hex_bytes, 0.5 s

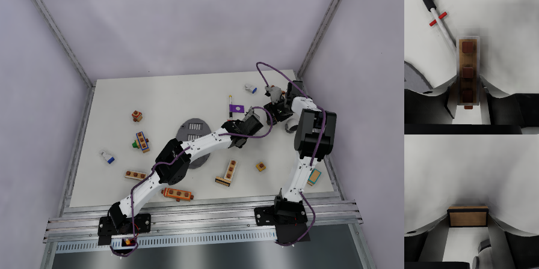R 338 952 642, -26 86 44, 86 0 51, 63. L 138 941 533, 14 76 63, 82 27 -50, 31. Camera 974, -1 86 51, 100 1 0

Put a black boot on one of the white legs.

98785F5C973E803707C4A9166B467073F8456B1FFF
